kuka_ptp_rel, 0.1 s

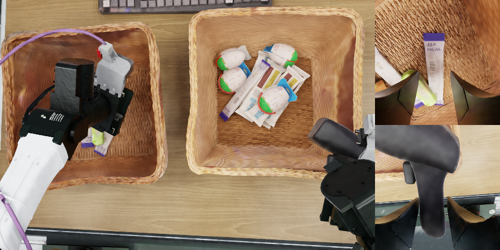R joints 35 72 81 -79 15 37, 205 -192 236, 40 -3 -92, -7 -100 0, 40. L joints -9 99 62 -33 6 15, 338 245 43, 30 -16 -94, -43 -90 2, 45. Camera 286 -11 855, 3 11 -99, 2 -99 -11

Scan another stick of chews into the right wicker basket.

R: GRIP(0.0)
L: PTP_REL {A1 -0.02, A2 0.02, A3 0.15, A4 -0.28, A5 0.00, A6 0.02}
L: GRIP(45.9)
